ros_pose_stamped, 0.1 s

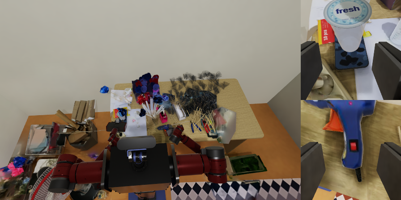R 367 -253 73, 32 11 -94, 32 -95 -1, 47. L 472 190 131, 78 -8 -62, -11 -99 0, 46. Camera -184 -43 1391, 57 -4 -82, -7 -100 -1
right_pose: {position: {x: 0.3668, y: -0.2525, z: 0.0725}, orientation: {x: -0.972, y: -0.159, z: -0.170, w: 0.031}}
right_gripper: {position: 0.0470}
left_pose: {position: {x: 0.4721, y: 0.1902, z: 0.1311}, orientation: {x: 0.897, y: -0.048, z: 0.438, w: 0.022}}
left_gripper: {position: 0.0460}

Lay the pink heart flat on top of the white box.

right_gripper: {position: 0.0469}
left_pose: {position: {x: 0.4734, y: 0.1871, z: 0.1298}, orientation: {x: 0.898, y: -0.048, z: 0.438, w: 0.022}}
left_gripper: {position: 0.0450}
